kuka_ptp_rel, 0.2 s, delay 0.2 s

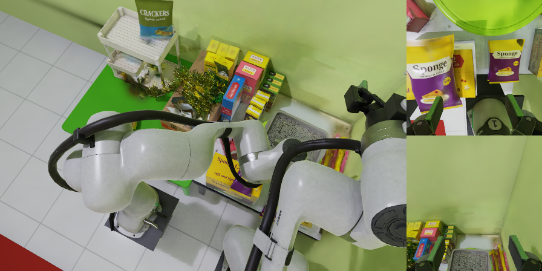R joints 0 -61 -4 -130 0 134 -2, 370 -290 742, 91 0 -42, -1 -100 0, 91. L joints -15 -6 -44 -131 -5 126 -56, 248 -188 228, 0 0 -100, 2 -100 0, 91. Camera -68 -78 1239, 35 17 -92, 43 -90 0

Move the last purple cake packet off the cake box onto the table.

L: PTP_REL {A1 -0.18, A2 -1.71, A3 0.91, A4 -1.60, A5 -0.98, A6 0.17, A7 1.69}
L: GRIP(90.7)
